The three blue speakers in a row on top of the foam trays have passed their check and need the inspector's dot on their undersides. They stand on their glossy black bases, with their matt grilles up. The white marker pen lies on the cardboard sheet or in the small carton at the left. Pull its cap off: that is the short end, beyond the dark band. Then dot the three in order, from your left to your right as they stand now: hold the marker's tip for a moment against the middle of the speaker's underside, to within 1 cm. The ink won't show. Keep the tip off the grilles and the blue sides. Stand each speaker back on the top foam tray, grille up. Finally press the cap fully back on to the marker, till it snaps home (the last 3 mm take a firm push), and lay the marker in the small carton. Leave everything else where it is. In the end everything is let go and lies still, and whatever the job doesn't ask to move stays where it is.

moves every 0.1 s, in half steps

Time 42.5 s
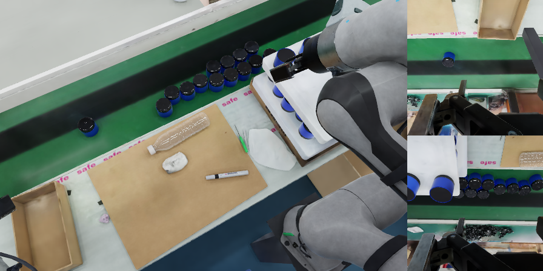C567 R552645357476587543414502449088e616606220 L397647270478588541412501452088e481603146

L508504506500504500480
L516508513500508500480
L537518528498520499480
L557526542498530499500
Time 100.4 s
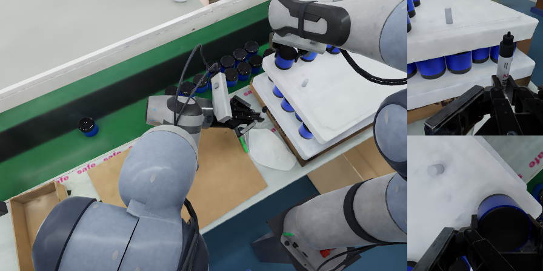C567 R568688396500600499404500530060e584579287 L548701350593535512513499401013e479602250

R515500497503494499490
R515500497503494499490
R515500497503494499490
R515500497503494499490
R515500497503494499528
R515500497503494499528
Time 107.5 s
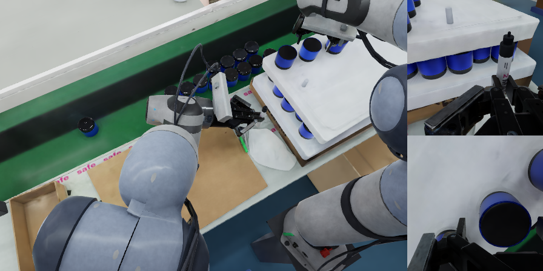C567 R589687405501600498406502534088e585580293 L548701350593535512513499401013e479603250

R496518495
R496508495
R494504495505502503500
R494504495
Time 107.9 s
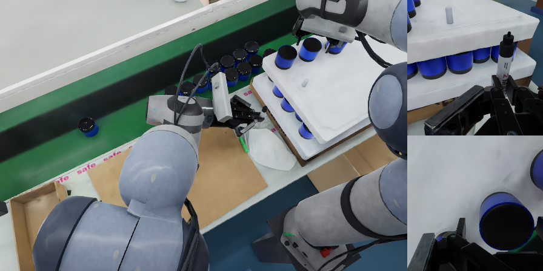C567 R589688405501600498406502534088e585580294 L548701350593535512513499401013e479603250

R494504495505502503460
R495504493504502502460
R493504492504502502460
R493504492504502502460
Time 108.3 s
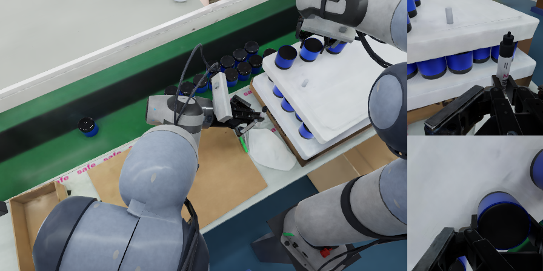C567 R589688405501600498406502534060e585580294 L548701350593535512513499401013e479603250

R493504492504502502460
R493504492504502502460
R493504492504502502460
R493504492
R493504492
R493504492
R493504492
R493492492
R493480492
R492450489
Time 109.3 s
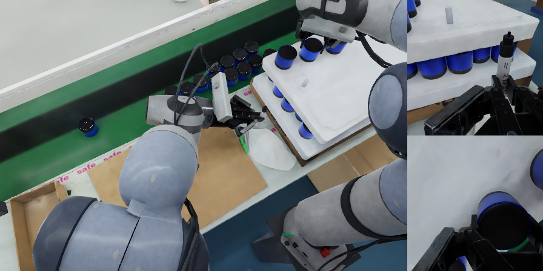C567 R589688405501600498406502534060e585580294 L548701350593535512513499401013e479603250

R490418488
R478392469
R466376451
R450396430
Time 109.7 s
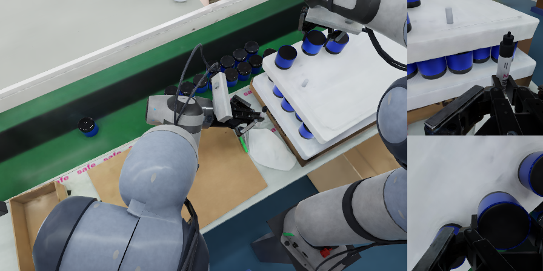C567 R587676403499600499406500534060e586579287 L548701350593535512513499401013e479603250

R442422416
R440448411
R441474405
R445486400500504496490
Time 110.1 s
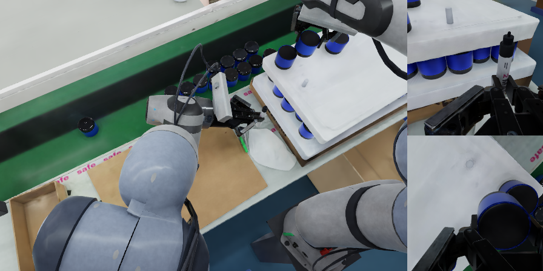C567 R577669393498600499406498534060e587578276 L548701350593535512513499401013e479603250

R446490399501504494490
R463490418501504494490
R464488417503504495490
R460488415503504495490
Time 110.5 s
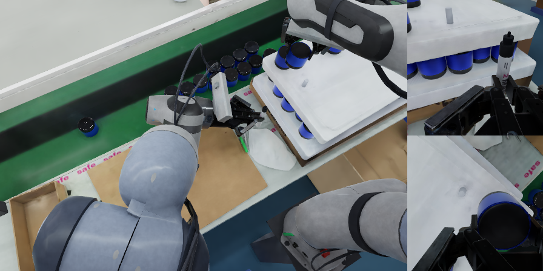C567 R570669383498600499406498534060e589578267 L548701350593535512513499401013e479603250

R453488407503504495490
R462488420503504495490
R461488417
R459488414
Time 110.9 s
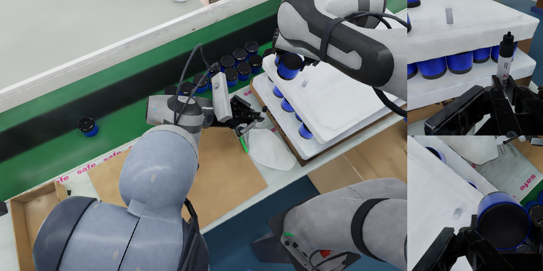C567 R563669375499600499406499534060e590579260 L548701350593535512513499401013e479603250

R453490407
R462490425
R462494425
R463496427
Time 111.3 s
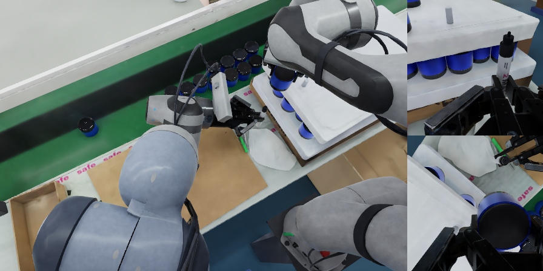C567 R557669365500600499406501534060e592580252 L548701350593535512513499401013e479603250

R462498429
R467498436
R471498443
R476498450
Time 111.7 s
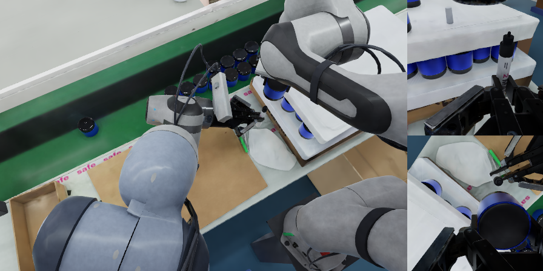C567 R552671358501600499406501534060e593582248 L548701350593535512513499401013e479603250

R481498454
R482498460
R483496462
R485494468
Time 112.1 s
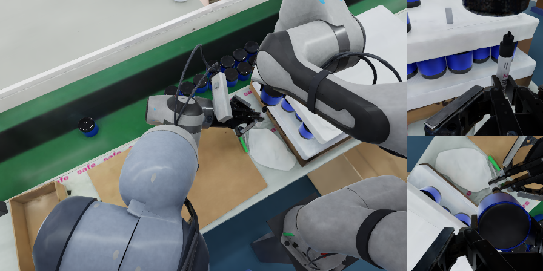C567 R550672355501600499406501534060e593582246 L548701350593535512513499401013e479603250

R485494468
R485496468
R486496470
R489494474
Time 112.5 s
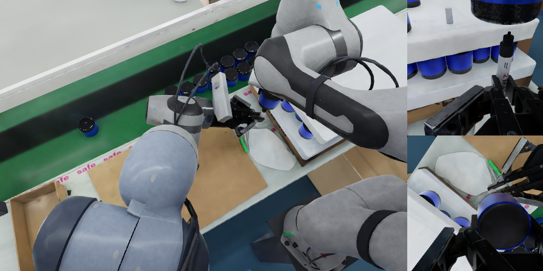C567 R549673353501600498406502534060e594583245 L548701350593535512513499401013e479603250

R492490480
R493488483
R493488483
R493488483
R493490483
R493490483
R493490483
R493488483
R493488483
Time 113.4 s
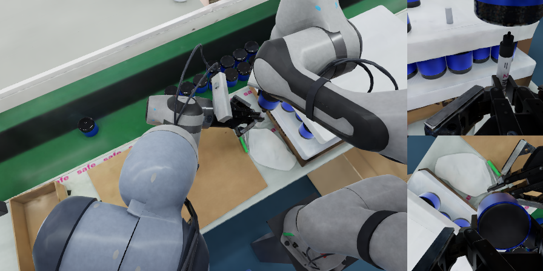C567 R548673352501600499406501534060e594583244 L548701350593535512513499401013e479603250

R494490486
R496492487
R497494487
R496494489
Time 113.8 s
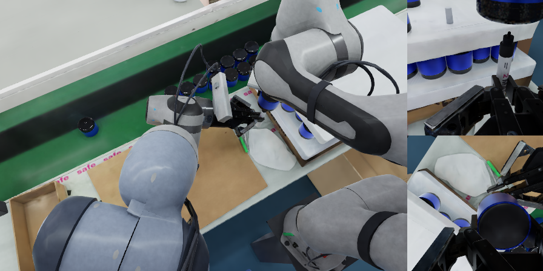C567 R548673351501600499406501535060e595583243 L548701350593535512513499401013e479603250

R496494489
R496492489
R496492489
R496492489
R496492489
R496494489
R496494489
R497496492
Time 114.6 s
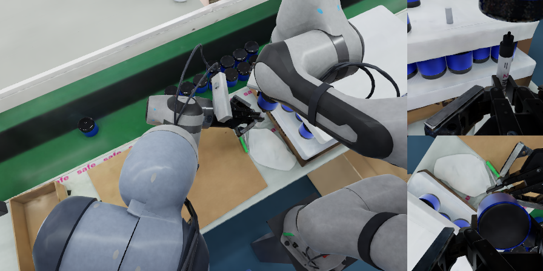C567 R548672351500600500406500535060e595584243 L548701350593535512513499401013e479603250

R498498495
R500498496
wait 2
R500508500
R503516504
R502516505
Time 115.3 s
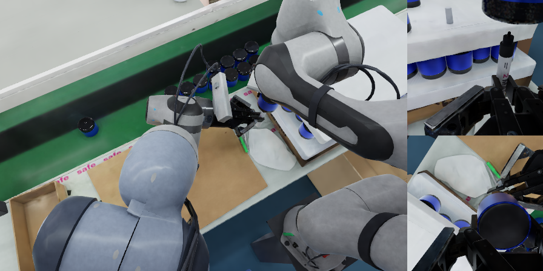C567 R548673350500600500407500536060e595584242 L548701350593535512513499401013e479603250

R501518507
R499520511
R501522512
R500522513
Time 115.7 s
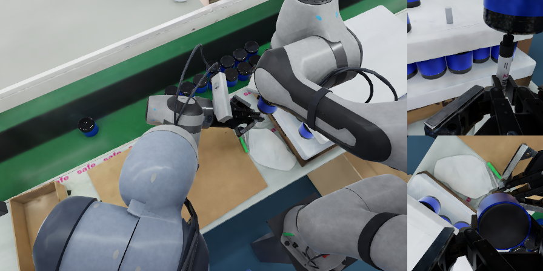C567 R548675350500600500407500536060e595584242 L548701350593535512513499401013e479603250

R500522513
R498522513
R498518513
R498514513
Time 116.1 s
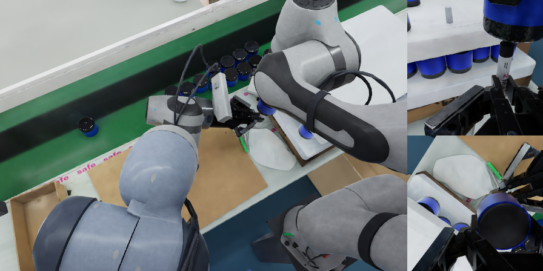C567 R549677350500600500407500536060e595584242 L548701350593535512513499401013e479603250

R498512513
R498512513
R498510513 L501496503
R499510511 L502496501
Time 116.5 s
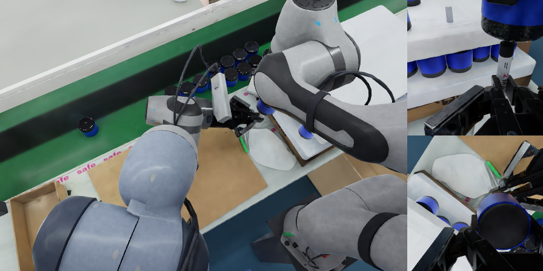C567 R548677350500600501407500536060e595584242 L548702350593535512513499401013e479603250

R500510509 L504496502
R500510509 L504496502
R500508509 L504496502
R501508507 L504494502
R501506507 L505494503
